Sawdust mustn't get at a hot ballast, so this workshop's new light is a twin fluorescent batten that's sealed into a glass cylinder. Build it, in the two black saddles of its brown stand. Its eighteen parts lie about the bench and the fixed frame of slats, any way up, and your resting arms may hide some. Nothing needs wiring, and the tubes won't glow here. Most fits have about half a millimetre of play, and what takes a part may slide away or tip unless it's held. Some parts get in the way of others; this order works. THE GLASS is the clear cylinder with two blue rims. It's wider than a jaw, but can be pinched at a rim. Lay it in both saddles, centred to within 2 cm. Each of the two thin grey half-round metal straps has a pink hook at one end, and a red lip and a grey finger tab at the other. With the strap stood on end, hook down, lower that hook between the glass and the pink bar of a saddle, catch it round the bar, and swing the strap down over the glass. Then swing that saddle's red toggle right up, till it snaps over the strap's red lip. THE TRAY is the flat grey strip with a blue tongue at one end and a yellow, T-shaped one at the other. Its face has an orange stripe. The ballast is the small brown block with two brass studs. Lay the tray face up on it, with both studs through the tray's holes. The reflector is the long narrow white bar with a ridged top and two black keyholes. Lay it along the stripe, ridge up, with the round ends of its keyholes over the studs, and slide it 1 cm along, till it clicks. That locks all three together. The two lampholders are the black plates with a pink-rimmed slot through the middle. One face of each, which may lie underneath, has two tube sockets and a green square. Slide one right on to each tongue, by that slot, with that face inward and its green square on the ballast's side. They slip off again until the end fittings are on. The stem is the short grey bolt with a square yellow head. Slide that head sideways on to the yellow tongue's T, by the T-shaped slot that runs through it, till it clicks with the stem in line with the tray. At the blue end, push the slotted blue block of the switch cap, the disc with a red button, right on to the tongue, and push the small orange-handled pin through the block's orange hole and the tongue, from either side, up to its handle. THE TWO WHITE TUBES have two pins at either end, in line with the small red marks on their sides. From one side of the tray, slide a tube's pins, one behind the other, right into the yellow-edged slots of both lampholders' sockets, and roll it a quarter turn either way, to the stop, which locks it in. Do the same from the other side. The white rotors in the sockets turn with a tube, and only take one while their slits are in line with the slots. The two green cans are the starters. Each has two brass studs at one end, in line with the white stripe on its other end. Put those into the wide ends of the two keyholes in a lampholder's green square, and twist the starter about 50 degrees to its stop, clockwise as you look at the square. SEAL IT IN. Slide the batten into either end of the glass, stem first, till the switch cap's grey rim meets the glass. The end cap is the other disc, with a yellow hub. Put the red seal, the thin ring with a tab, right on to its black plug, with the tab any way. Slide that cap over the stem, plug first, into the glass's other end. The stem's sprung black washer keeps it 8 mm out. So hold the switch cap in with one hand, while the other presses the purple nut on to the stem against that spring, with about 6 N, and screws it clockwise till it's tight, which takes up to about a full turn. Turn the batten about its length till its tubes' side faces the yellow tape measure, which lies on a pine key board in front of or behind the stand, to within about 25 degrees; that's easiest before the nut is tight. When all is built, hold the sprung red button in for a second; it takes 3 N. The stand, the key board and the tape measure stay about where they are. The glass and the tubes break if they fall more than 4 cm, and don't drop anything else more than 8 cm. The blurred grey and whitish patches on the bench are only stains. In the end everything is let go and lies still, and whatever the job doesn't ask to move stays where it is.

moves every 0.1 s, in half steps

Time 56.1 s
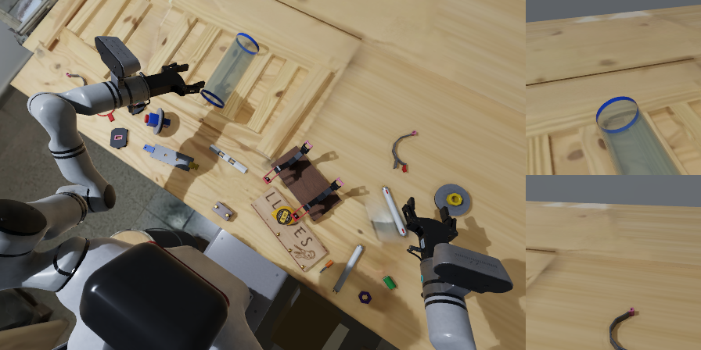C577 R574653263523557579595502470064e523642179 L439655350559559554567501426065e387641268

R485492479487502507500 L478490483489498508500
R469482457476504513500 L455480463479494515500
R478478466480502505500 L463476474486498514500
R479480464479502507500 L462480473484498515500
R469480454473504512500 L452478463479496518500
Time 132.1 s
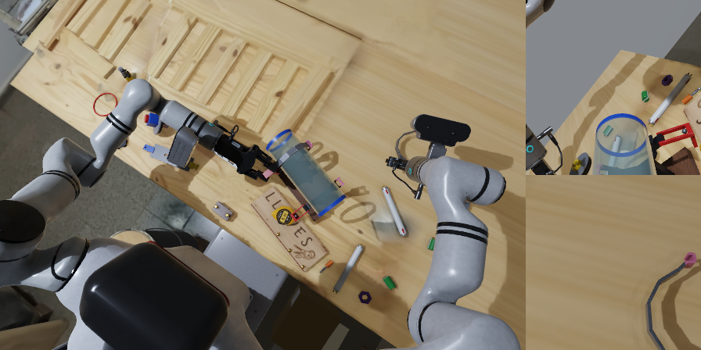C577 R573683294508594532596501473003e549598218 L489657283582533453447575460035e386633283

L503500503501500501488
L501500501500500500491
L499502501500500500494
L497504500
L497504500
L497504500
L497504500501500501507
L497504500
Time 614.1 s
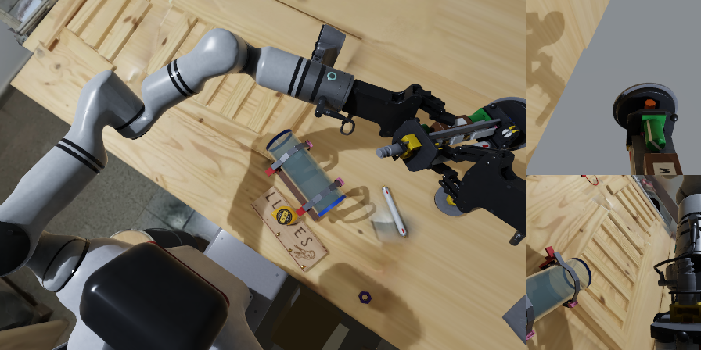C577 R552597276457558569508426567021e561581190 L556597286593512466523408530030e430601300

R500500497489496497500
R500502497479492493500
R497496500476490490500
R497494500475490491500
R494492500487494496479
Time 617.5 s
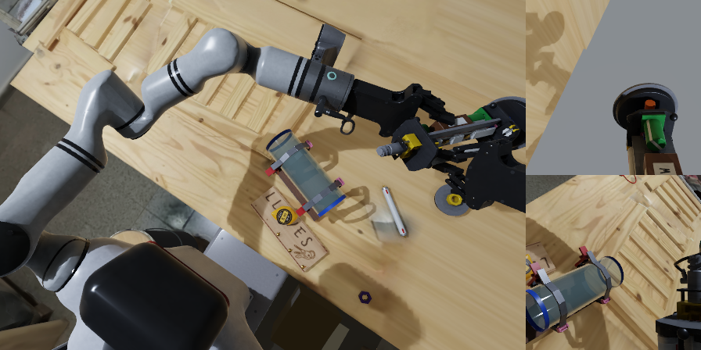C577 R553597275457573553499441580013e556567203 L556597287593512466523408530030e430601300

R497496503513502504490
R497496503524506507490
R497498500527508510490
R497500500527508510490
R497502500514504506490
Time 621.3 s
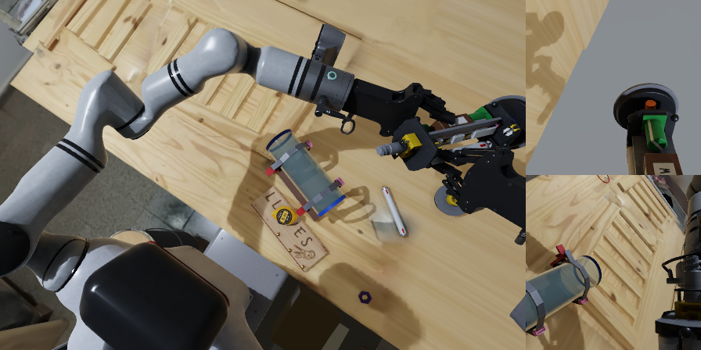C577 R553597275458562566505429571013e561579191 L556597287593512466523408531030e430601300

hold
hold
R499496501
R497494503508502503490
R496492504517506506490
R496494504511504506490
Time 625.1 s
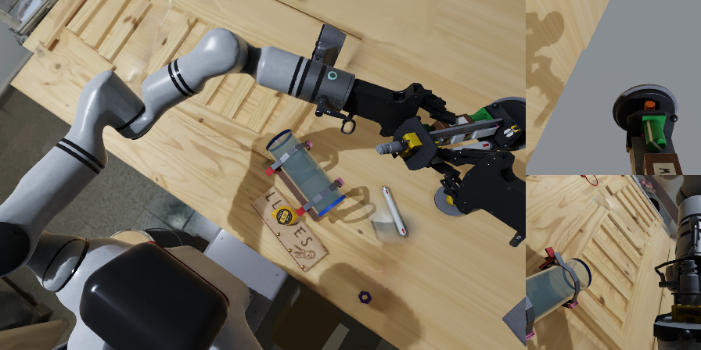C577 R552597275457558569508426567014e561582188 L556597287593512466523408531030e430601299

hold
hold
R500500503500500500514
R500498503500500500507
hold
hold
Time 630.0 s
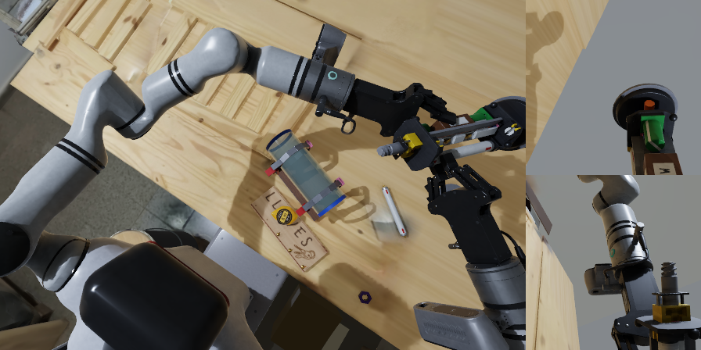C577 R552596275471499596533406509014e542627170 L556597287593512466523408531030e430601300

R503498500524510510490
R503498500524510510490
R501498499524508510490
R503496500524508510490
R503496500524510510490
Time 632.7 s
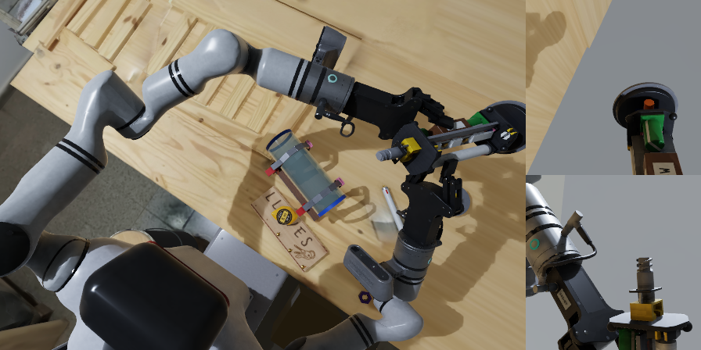C577 R553596275503436576545433441022e506647185 L556598286593513465524408530030e430601299

R493500499 L501492507
R493500501 L501492507
R493500501 L500492506
R493500499 L500492506
R493500499 L501492504
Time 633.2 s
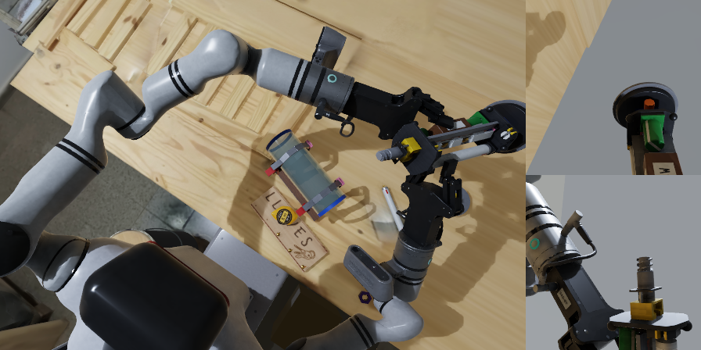C577 R554596275503436576545432442021e506647184 L555598286593513465524408530030e430601299

R493500501 L501492504
R493498501 L500494506
R493498501 L500494506
R493500501 L501494504
R493500501 L501494504
R492500500 L501494504
R492500500 L501494504
R493500501 L501494504
R493500501 L501494504
R492500500 L501494504
R492500500 L500496503
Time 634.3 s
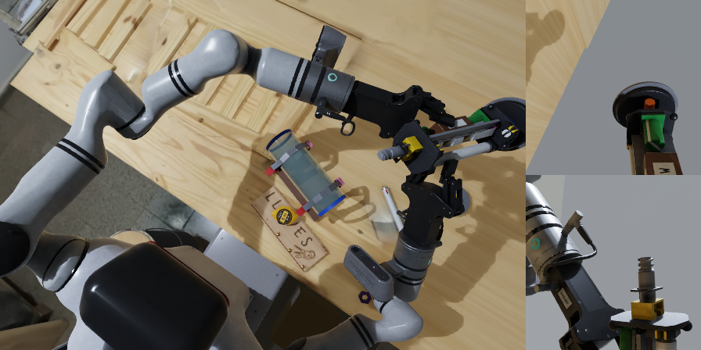C577 R554596275503436576545432441021e506647184 L556597286593512466523408530030e430601300

R492500500
R492500500
R492500500
R493498501
R496500501
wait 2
R497516483
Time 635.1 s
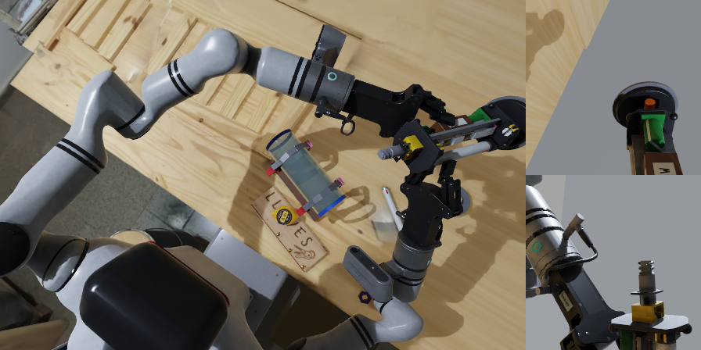C577 R553596274502435576545432442021e506647184 L556597286593512466523408530030e430601300

R497532463
R506544466487496504508
R512548477476492507508e519492431
R511550486469492508505e529484418
R516552485465492510500
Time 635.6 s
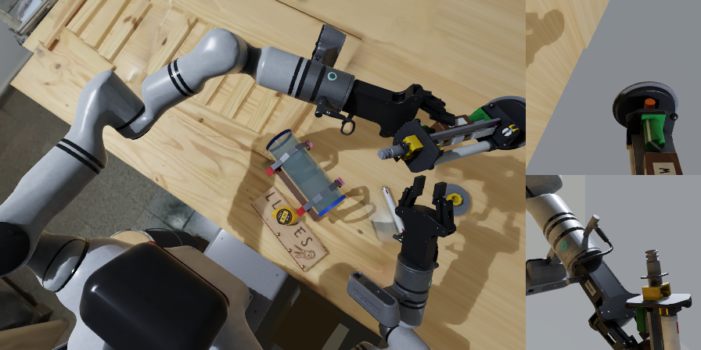C577 R554608268500449586553427457028e509645170 L556597286593512466523408530030e430601300

R514552486465492510500
R514552489465492510500
R514552489465492510500
R514552489463494511500
R511554489463496511500
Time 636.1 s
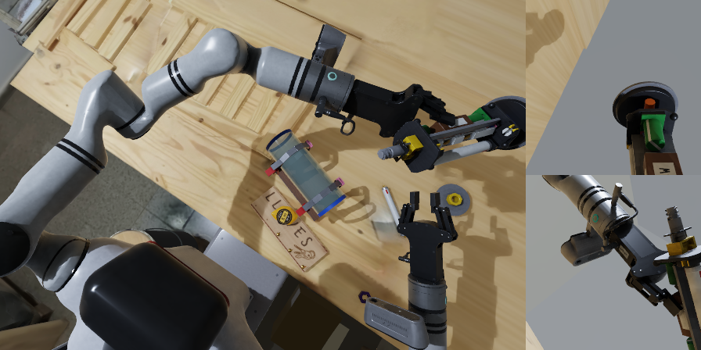C577 R558621265498479598564425485028e516638155 L556597286593512466523408530030e430601300

R513552487465496510500
R513552487463496511500
R513552487463496511500
R513552487463498511500
R514552486465500510500
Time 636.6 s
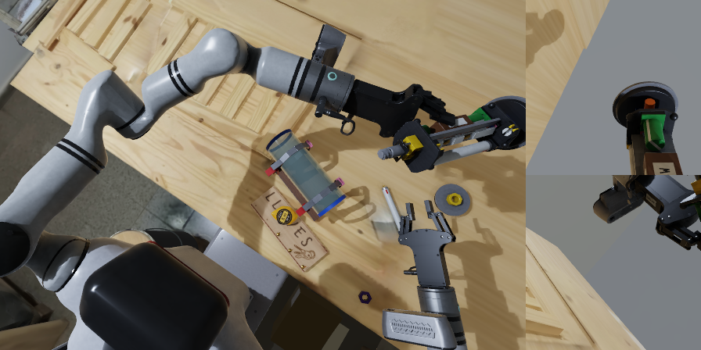C577 R561634262496511599574434510028e526625145 L556597286593512466523408530030e430601300

R513552485465500510500
R514552486463500511500
R513548487465500510500
R513546487465502510500
R513548487463502508500
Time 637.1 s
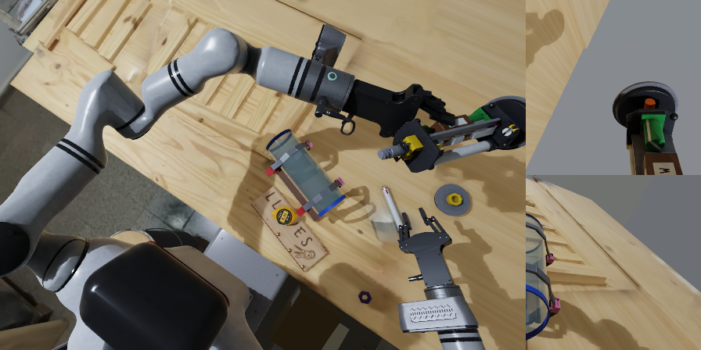C577 R564648258494541591582451528028e538609141 L556597286593512466523408530030e430601300

R516548487465502507500e547446516
R516546487465504507500e545450523
R514548486465504507500
R516546487465504507500
R517546489465506507500
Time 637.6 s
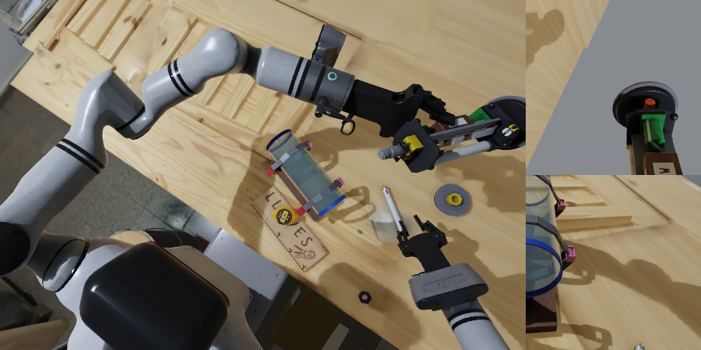C577 R567661255492568573589471536028e549596149 L556597286593512466523408530030e430601300

R516542490465506504500
R517542489465506504500
R518542490465508504500
R516542490465508504500
R513536493469506503500
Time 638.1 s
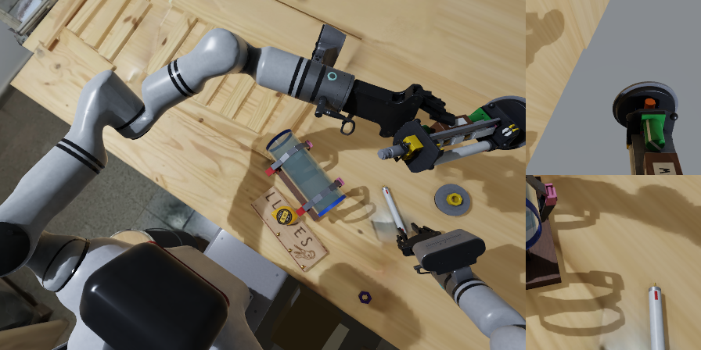C577 R571674250493588547593489535028e558588163 L556597286593512466523408530030e430601300

R511530497476506501500
R504526499480504503500e511514545
R501516501490502501500
R499514501492502500500
R503516497487504501500
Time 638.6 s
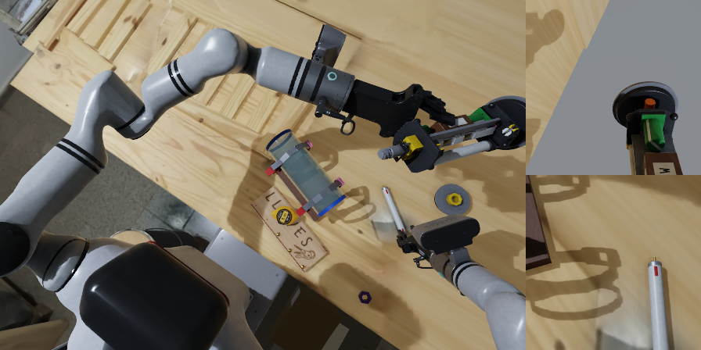C577 R572679249493594534595495532028e560590173 L556597286593512466523408530030e430601300

R501514499489502503500
R500514500491502503500
R501514499492502500500
R501514499492504500500
R501512499490502501500
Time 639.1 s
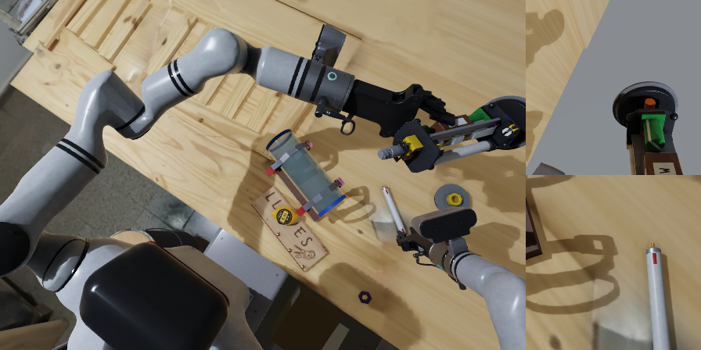C577 R573682249493596527596498529028e561591178 L556597286593512466523408530030e430601300

R500508500
R497502503
hold
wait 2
R490502527
R483502556
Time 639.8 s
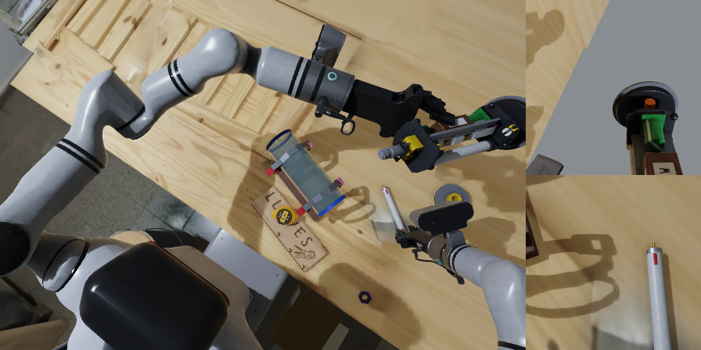C577 R572683252493597524596500529028e561591183 L556597286593512466523408530030e430601300

R483498554
R483498548
R485500548
R481498552
R486506539
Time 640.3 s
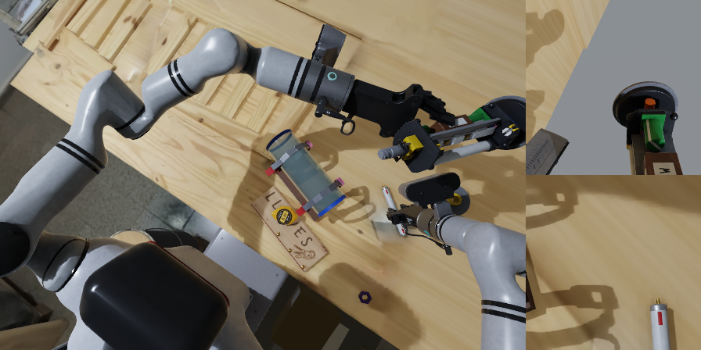C577 R569683264493597524596500529028e560593194 L556597286593512466523408530030e430601300

R488510531
R491510525
R493506521
R496508513
R497512508
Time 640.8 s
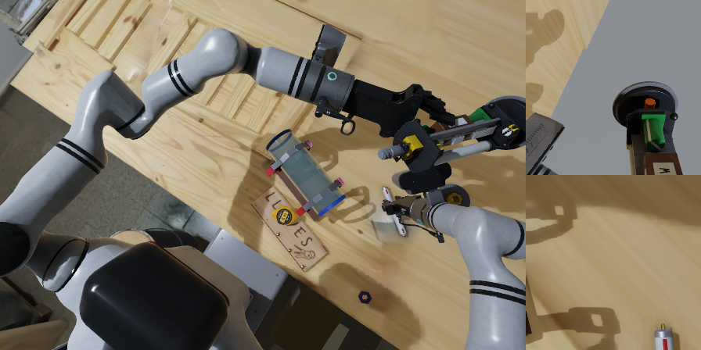C577 R567685269493597524596500529028e559595199 L556597286593512466523408530030e430601300

R499514504
R499514507
R499514507
R497508506
R497502503
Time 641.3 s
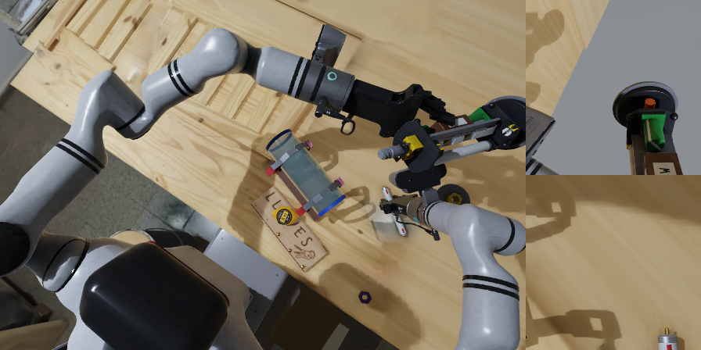C577 R567688270493597524596500529028e558597201 L556597286593512466523408530030e430601300

Re500508494
hold
hold
hold
R499502501
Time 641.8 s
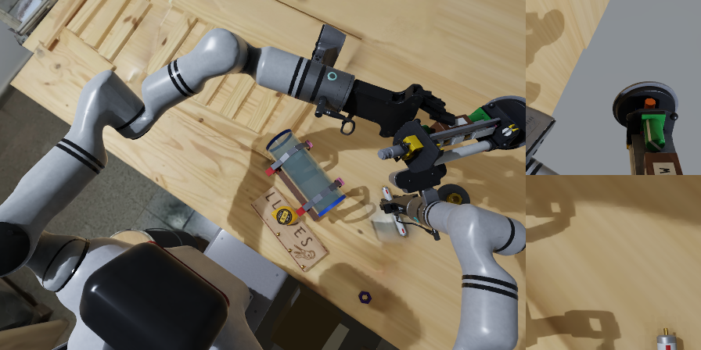C577 R567688270493597524595500530028e558598201 L556597286593512466523408530030e430601300

R499504501
R500504500
R503504500
R503504500
R501504501
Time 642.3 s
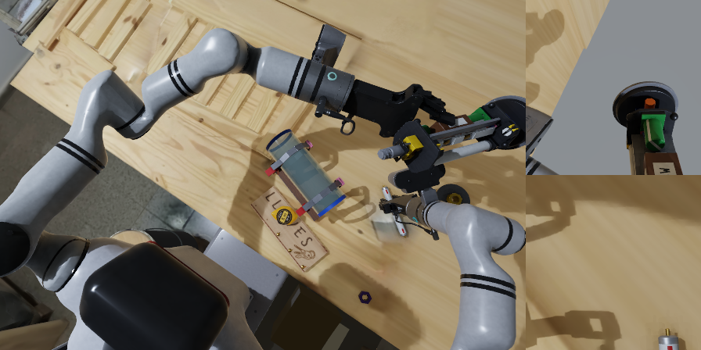C577 R567689270493597524596500530028e558598201 L556597286593512466523408530030e430601300

R500506500
R500506500
R500500500
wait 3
R503502500500500500491
R503502500500500500491
R500502500500500500475
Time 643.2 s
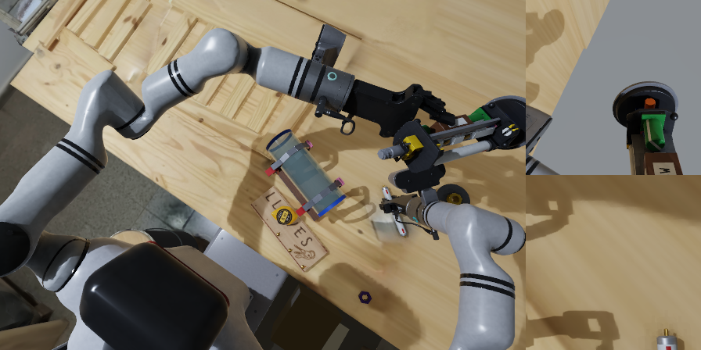C577 R567690270493597524596500529018e557599201 L556597286593512466523408530030e430600300

R500502500500500500479
R500500500500500500486
R500500500500500500486
R500500500500500500486
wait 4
R500490500 L489474500514502503490
R500478500 L476446501527504504490
R503480500 L482446501524504502490
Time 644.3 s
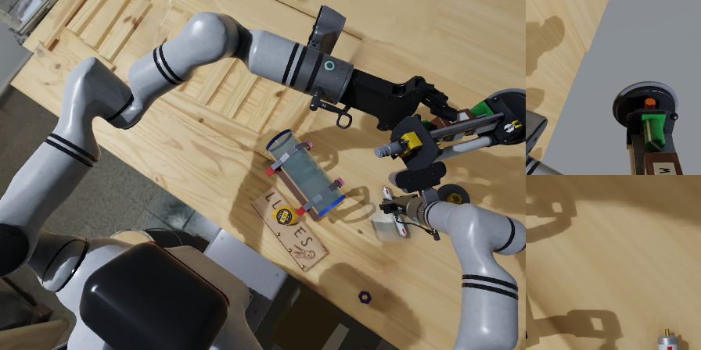C577 R566688270493597524596500530015e558598201 L553591287592517466525406521030e428594302

R503476503 L475462503524506504490
R501470501 L460464502531508509490
R501478504 L449458508535510505490
R503492503 L443468505535512505490
L441480505532512507490
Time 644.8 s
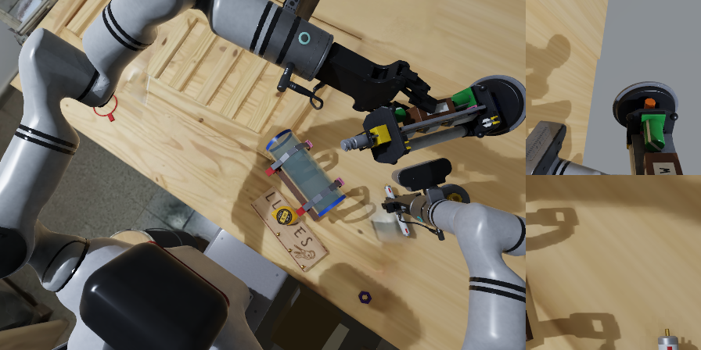C577 R567684270493597524596500530015e558595200 L541584288588533465532406491030e423581305

L439482504534512506490
R494468500504488501490 L448490504528512506490
R487440501506478503490 L455496505525510506490
R490436501507480501490 L465498504521508504490
R487436501507478501490 L469506503520510503490
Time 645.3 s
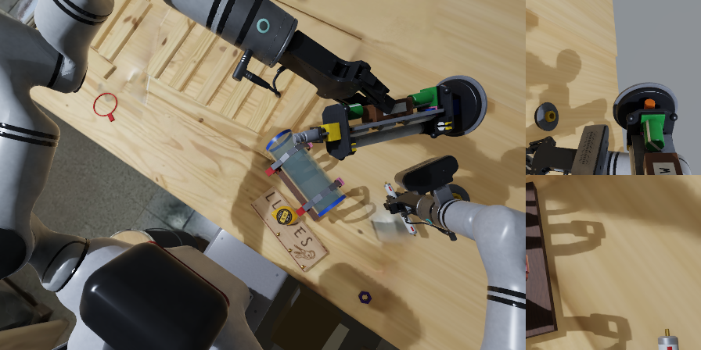C577 R564673270487596527590500543015e560591198 L529583288582546466534412466030e418573306

R483432500507476501490 L469514503520512503490
R482428501507478501490 L467518501520510506490
R479430501507478501490 L473528501518510504490
R477430503507478501490 L479538504520512503490e500512503
R476430501507478501490 L479544507520510506490
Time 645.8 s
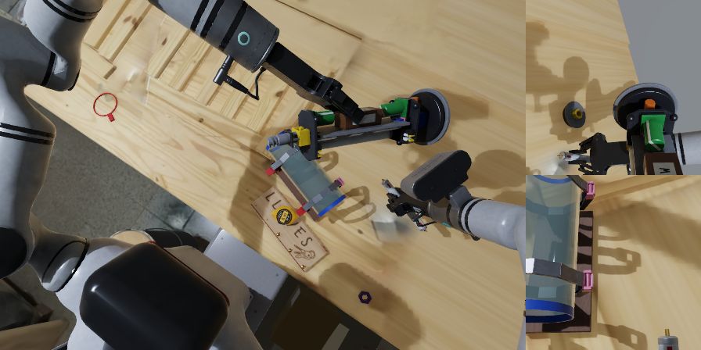C577 R558656270480594529579498562015e560584196 L521589289577555466533422447030e416573307

R487454501506488500490e501492499 L489526503511506506490
R487456501506488500490e501494499 L497510500
R477448497506482500490
R472432503507480501490
R483454503506488500490
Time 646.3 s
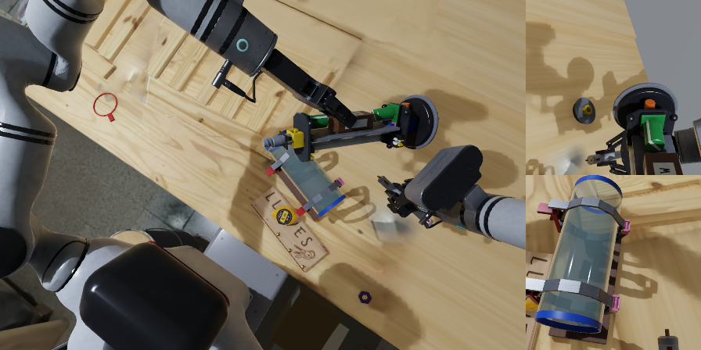C577 R552642271475592531569495572015e560579196 L520592289575557466533424444030e416573307

R484456501507488501490
R477444500507482501490
R473430504508482500490
R483454503506488500490
R482456501508488500490
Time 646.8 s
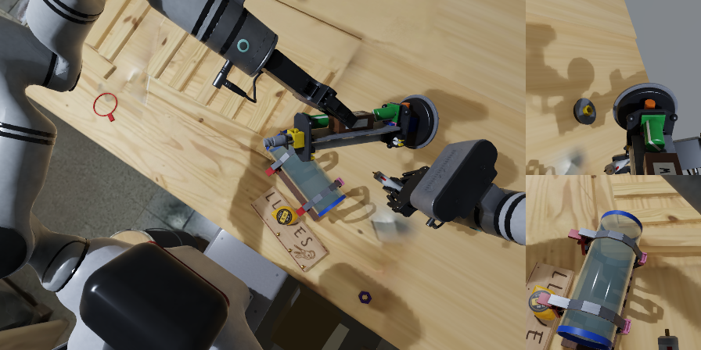C577 R547631271470590532560492580015e560575197 L520592289575557467533424444030e416573307

R475444500508484500490
R469432503511480500490
R483456503507488501490
R482456501506488500490e496492513
R475444500508482500490
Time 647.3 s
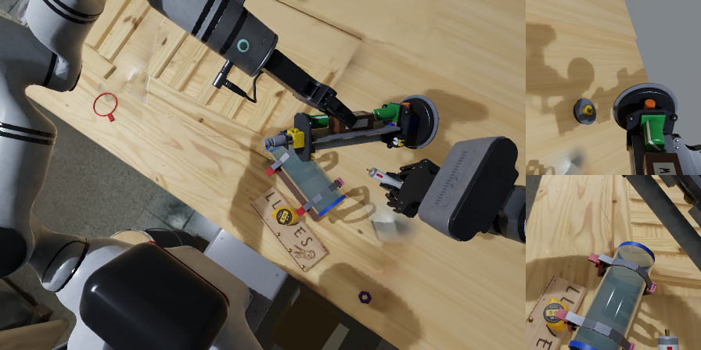C577 R541616271464587534547485587015e558570199 L520592289575557467533424444030e416573307

R466434503513478502490
R482458501508488500490
R480456503508486500490
R473444501511480500490
R466434503514480500490
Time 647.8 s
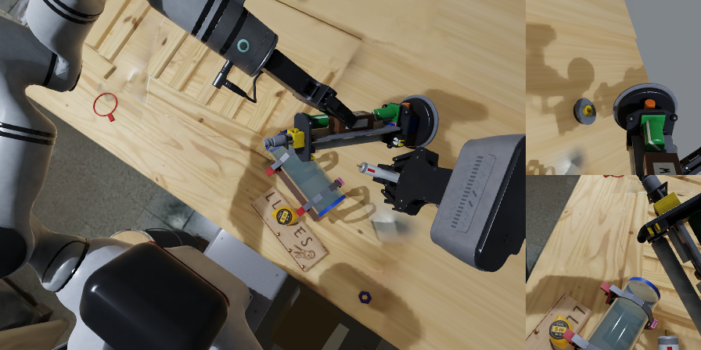C577 R534603271458584535532477592015e556565202 L520592289575557467533424444030e416573307

R465436501516478499490
R465436501517474500490
R473450501513480502490
R472456503514480500490
R467456501518476499490
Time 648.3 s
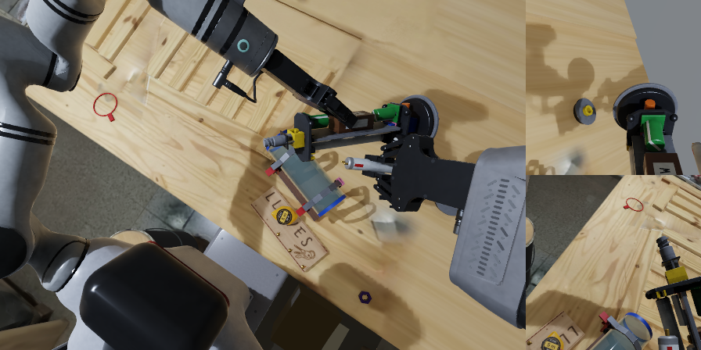C577 R526590271452579537514466593015e553560205 L520592289575557467533424444030e416573307

R477470500514482500490
R483482500514482500490
R476484501521474499490e506500486
R477500505517480500490e509508486
R487510510510490502490
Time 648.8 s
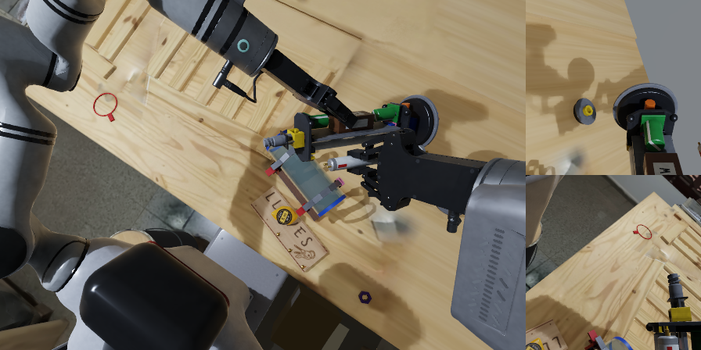C577 R520586272444573539495451587015e554560204 L520592289575557467533424444030e416573307

R493512507506494500490
R493510507
R493508507
R494510508
R496510507
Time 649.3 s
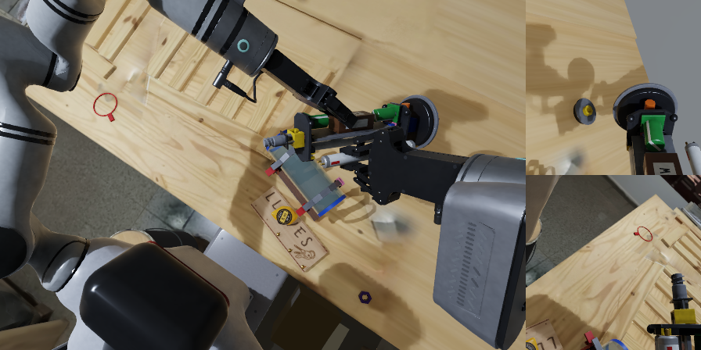C577 R518588274444573539494449586015e554563204 L520592289575557467533424444030e416573307

R496510507
R496508507
R499506504
hold
hold
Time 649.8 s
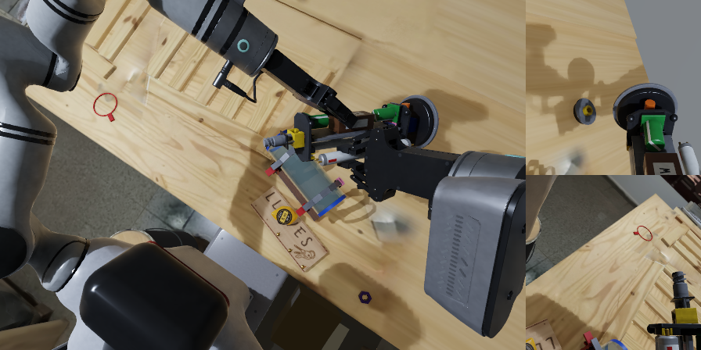C577 R518590275444573539494449586015e555564205 L520592289575557467533424444030e416573307

hold
hold
R499504504499504501490
R497508506494506503490
R499506504
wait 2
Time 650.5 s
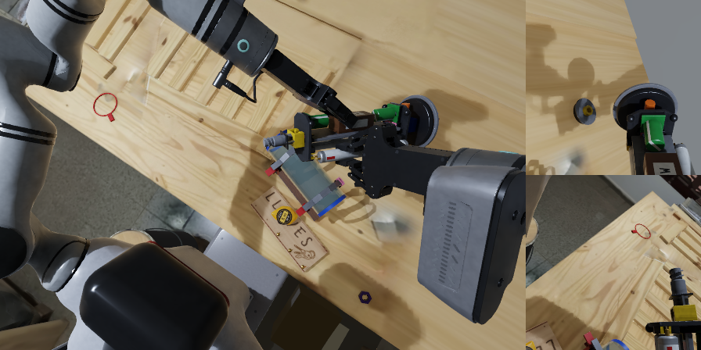C577 R517591276444573539497451587015e555564205 L520592289575557467533424444030e416573307

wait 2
R499500501500502497490
R499502501500504497490
R499502501501504496490
R500504503500504494490
R500500503
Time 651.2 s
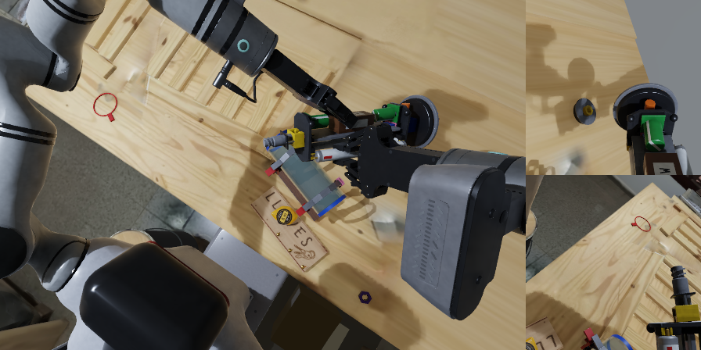C577 R517592276447575540498452588015e555564204 L520592289575557467533424444030e416573307

R499500501
R497500500
R499500501501500501490
R499500501501498504490
R497502503500496506490
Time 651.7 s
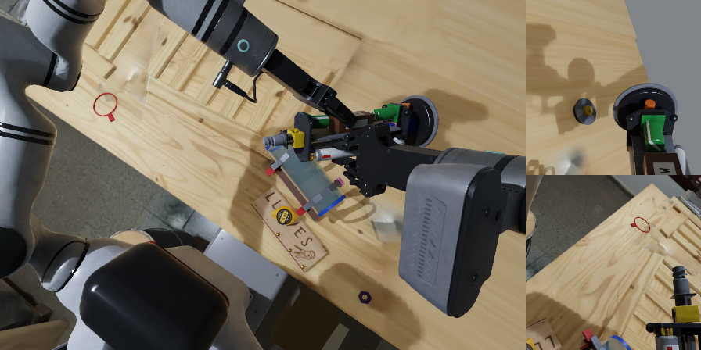C577 R516592277446574540497451587015e555564204 L520592289575557467533424444030e416573307

R497504503500496506490
R497504503
hold
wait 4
R499500501
R497502503
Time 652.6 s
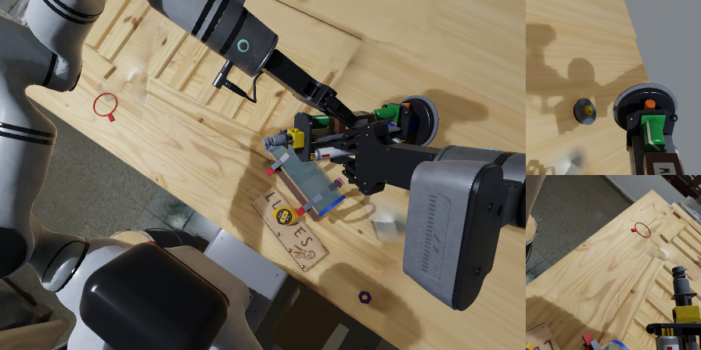C577 R516593277444573539497451587015e555566205 L520592289575557467533424444030e416573307

R497504503
R497504503
R499504501
R499504501
R499504504
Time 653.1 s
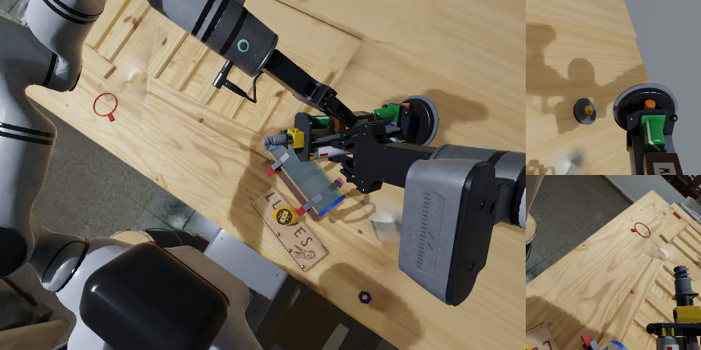C577 R516594278444573539497451587015e555566206 L520592289575557467533424444030e416573307

R499504504
R499504501
R499504501
R497504503
R499504504
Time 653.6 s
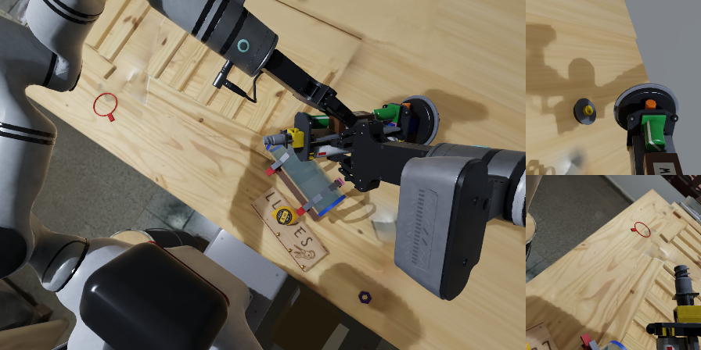C577 R515595279444573539497451587015e555567206 L520592289575557467533424444030e416573307

R499504504
hold
hold
hold
hold
R500500500
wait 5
R500498500513504504490
R501496501527508507490
R503496500534512509490
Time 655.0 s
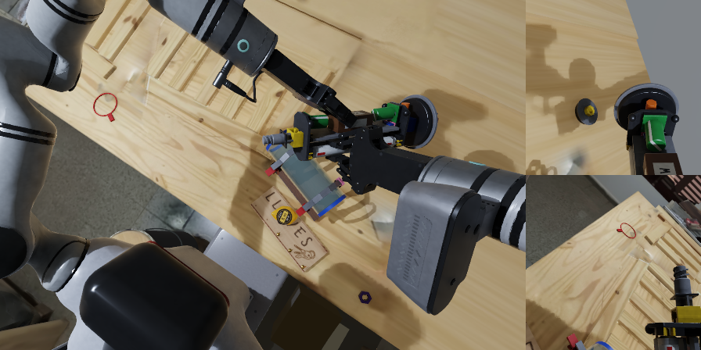C577 R515595279444566550501441580015e559573197 L520592289575558467533424444030e416573307

R503496500534512509490
R504496501532512507490
R504498501532512507490
R503500500531512509490
R503500500531512509490
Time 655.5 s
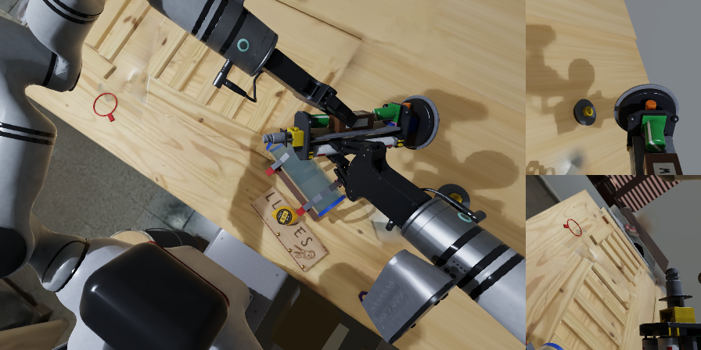C577 R515594279446544572512419558015e561589178 L520592289575557467533424444030e416573307

R503500500532510507490e482590453
R503500500531510509490e472596460
R501500501532512510490
R503500503532512510490
R503500500532512510490
